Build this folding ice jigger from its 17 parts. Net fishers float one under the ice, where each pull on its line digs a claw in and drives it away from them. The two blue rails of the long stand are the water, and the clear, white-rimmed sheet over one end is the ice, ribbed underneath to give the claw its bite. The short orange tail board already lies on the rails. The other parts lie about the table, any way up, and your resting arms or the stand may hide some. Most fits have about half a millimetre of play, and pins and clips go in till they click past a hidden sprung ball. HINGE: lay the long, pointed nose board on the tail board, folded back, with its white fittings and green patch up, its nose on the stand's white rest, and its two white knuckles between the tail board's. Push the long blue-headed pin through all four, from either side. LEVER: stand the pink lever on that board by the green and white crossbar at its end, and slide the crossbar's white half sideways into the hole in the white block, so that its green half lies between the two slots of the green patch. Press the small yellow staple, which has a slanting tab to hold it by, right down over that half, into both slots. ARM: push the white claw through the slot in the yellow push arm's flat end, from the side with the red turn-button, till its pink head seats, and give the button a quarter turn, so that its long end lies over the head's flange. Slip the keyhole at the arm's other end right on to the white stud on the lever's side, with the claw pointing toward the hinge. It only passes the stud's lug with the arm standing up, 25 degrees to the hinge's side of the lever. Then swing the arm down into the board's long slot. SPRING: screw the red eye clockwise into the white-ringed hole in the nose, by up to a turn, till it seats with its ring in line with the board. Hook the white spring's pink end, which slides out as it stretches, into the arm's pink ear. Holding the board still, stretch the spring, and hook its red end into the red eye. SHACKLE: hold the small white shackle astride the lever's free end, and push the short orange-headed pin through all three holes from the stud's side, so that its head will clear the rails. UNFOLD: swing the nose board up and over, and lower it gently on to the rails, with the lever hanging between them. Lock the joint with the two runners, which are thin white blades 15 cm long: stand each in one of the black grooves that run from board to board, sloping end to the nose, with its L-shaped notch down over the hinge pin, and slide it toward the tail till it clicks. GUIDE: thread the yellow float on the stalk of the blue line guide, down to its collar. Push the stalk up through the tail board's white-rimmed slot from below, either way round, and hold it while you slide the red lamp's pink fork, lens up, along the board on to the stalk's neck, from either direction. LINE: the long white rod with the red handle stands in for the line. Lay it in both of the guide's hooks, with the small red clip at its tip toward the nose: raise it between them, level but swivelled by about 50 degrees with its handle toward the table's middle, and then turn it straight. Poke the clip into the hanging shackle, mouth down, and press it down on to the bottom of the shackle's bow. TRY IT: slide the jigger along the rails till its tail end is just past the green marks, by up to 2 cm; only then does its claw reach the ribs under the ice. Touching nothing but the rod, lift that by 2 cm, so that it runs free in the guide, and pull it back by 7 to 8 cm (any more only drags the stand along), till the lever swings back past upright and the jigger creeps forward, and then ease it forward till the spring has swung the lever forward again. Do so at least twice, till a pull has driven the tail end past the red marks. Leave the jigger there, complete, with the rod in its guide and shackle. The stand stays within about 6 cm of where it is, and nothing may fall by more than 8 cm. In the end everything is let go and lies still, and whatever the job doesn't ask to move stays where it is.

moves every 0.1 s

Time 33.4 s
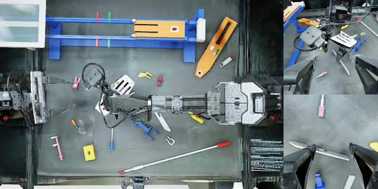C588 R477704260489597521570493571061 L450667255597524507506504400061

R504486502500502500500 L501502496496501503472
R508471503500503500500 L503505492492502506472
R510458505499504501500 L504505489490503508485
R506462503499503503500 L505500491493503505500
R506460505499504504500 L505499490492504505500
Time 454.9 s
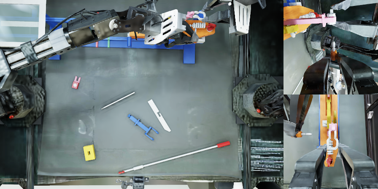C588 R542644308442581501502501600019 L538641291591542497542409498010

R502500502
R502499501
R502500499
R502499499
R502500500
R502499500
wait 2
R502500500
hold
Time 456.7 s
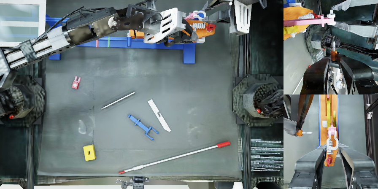C588 R542643308442581501502500600019 L537640291591542496542409498009

R498502500 L501503516
R498502500 L502505514
R499502500 L502506514499499502491
R499502499 L502505512
R498502499 L502505509
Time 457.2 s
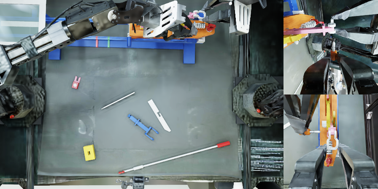C588 R542644308442581501502500600019 L537640295590543497543410498009

R499503499 L502505507
R499502499 L502505506
R499502500 L502503505
R499502500 L502505505
L502503505
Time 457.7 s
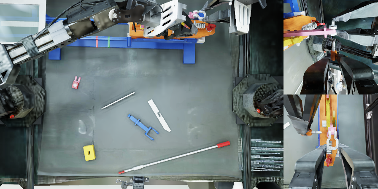C588 R542644308442581501502500600019 L537641296590544497544410499009

L501502503
L500501502
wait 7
R498498499 L500500502
R497497499 L500499504
R497498499 L499500503
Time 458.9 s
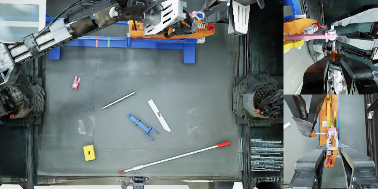C588 R542644307442582500502501600019 L537642297590544498544410499009

R498498500 L500500502
R499497501
R499497500
R499497501
R499496501
R499497500
R500497500
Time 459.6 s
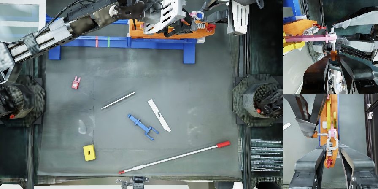C588 R541644307442581501502501600019 L537642298590544498544410500009

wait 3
L500500499
R502500500
R502500501 L500501501
L500500503
R501499501 L500500504
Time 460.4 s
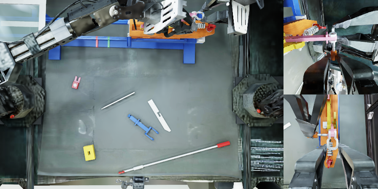C588 R541644307442581500502501600019 L538642298590544497544410499009

L500501505
L499499505
L500499503
L499500504
L499500504
L499500504
L500500503
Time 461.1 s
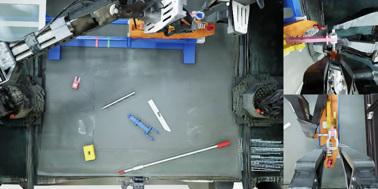C588 R541644307442581501502501600019 L538642298590544497544410499009

L499500503
L499499503
L499499502
hold
L501501498
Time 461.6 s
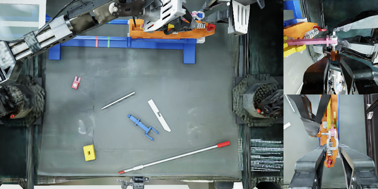C588 R541644307442581501502501600019 L537642299590544498544410499009

L500499498
L501501498
hold
hold
hold
L501500498
hold
hold
L501499497
L500502498
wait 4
L500500501
L500500503
L500500504
L500501504
L500500507
R501500500 L501501508
R500500499 L500500510
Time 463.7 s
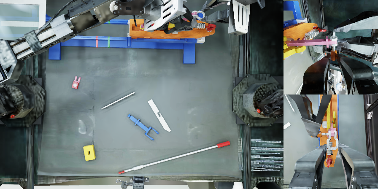C588 R542644308442581501502501600019 L538642300590544497544410499009

R499500498 L500499510
R500500497 L499501511
R499500497 L499500513
R499500497 L499500513
R499500496 L499500511
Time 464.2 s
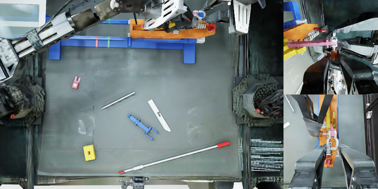C588 R542644308442582502503500600019 L538642300590544496544410499009

R498500496 L499501511
R498500496 L499501511
R498500497 L498500510
R498500496 L498501509
R498501496 L498500509
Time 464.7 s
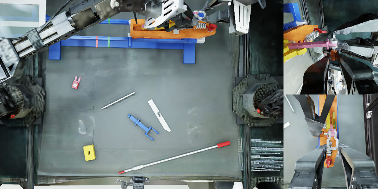C588 R542644308442582502503500600019 L538642301590544496544410499009

R499501497 L498500508
L498501506
R498500498 L499500505
L499501505
R500501499 L498500505
R501502499 L497498506
R501502498 L498499508
R502502499 L498500506
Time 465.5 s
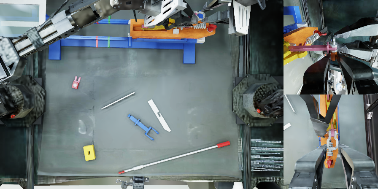C588 R542644307441581501503500600019 L538642302590544497544410499009

R501502500 L498499506
R501502499 L498498508
R501502501 L498499508
R501502500 L498499508
R502502500 L498498507
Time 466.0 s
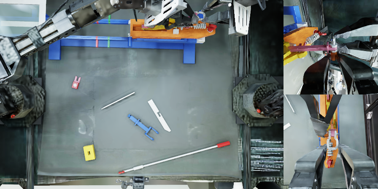C588 R542644307441581502503500600019 L538642302590544496544410499009

R501502500 L498499508
R501502499 L498499507
R501502499 L498500508
R501502500 L498500509
R501502499 L497499508
R501502499 L498499507
R501502500 L498499507
L497499508
L498499504
R501500500 L498500503
R501500500 L499500499500500500491
R502500501500500500490 L499500496
R502500501500500500517 L499500496500500501514
R502500501500500500517 L499500496500500501513
R501500501500500500513 L499500496499500500510
R504503506 L501499490
R505503507 L502499485
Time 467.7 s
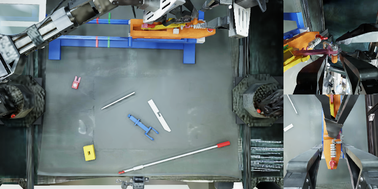C588 R541643305440580500502501600034 L537642306590544498544410499022

R504503506 L502500485
R504503506 L502499486
R503502504 L502499488
R502501503 L501497490
R500502502 L501497493
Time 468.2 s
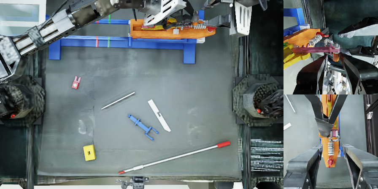C588 R542643307441581501503500600034 L538643303590544497544410500022

L500495497
L500496498
L499497499
hold
hold
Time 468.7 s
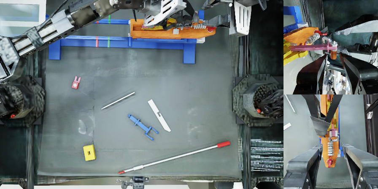C588 R542643307441581501503500600034 L538642303590544496544410499022

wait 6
R507493496500500499500 L486494502502501501500
R515486491499501498500 L472490503504502501500
R519479489499501497500 L464485504505502501500
R514490481498502494500 L465491510507503502500
R507503472497501491500 L470498511510505504500
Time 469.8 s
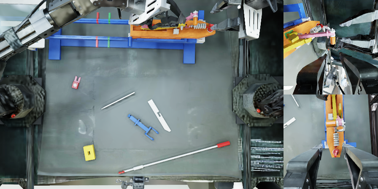C588 R547641303446584499505504600034 L528637301589545495545411492022

R502513466496500490500 L474502509511506505500
R501521463495500488500 L473504508512507505539
R503524464495501485500 L471503508513507505539
R503521469496501486500 L475504509512506505524
R504522470496501485492 L473503510513507506505
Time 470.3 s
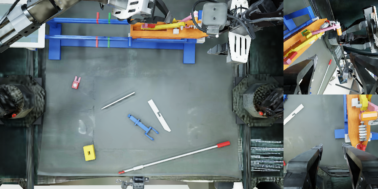C588 R548650288464593494510511599033 L516636301585553494549418469060

R506525470496502483492 L470505508513508507500
R505521477497501486495 L474504508511506506500
R505523477499501484500 L472505510512507506500
R508526475499503481500 L468505509514509507500
R509527472500502478500 L463505510515510509500
